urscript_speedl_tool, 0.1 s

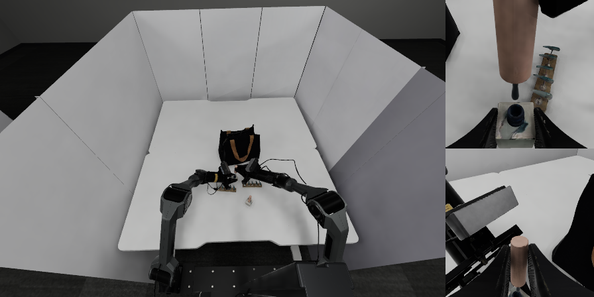R 67 786 502, -82 31 49, 51 0 86, 13. L 52 892 506, 81 53 26, 30 0 -95, 27. Camera 963, -1 78 63, 100 2 0

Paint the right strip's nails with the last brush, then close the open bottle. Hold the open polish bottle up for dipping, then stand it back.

speedl(in_tool([-0.167, 0.000, -0.144, 0.02, -0.04, 0.03]), a=5) # right
rq_move(255) # right
speedl(in_tool([0.000, 0.000, 0.000, 0.00, 0.00, 0.00]), a=5) # left
rq_move(255) # left
